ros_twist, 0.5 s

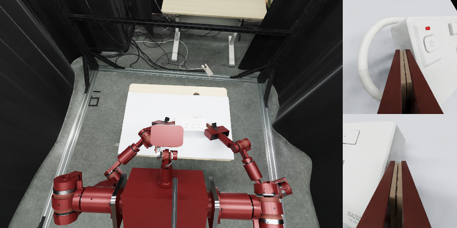R 497 -253 75, 71 42 -57, 33 -91 -26, 0. L 503 -11 81, 50 -61 -62, -38 -79 47, 0. Camera 3 -21 1296, 42 2 -91, 4 -100 0

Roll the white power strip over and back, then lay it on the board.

right_twist: {linear: {x: 0.008, y: -0.036, z: -0.044}, angular: {x: -0.01, y: 0.39, z: 0.00}}
right_gripper: {position: 0.000}
left_twist: {linear: {x: 0.008, y: -0.036, z: -0.047}, angular: {x: -0.01, y: 0.39, z: 0.00}}
left_gripper: {position: 0.000}
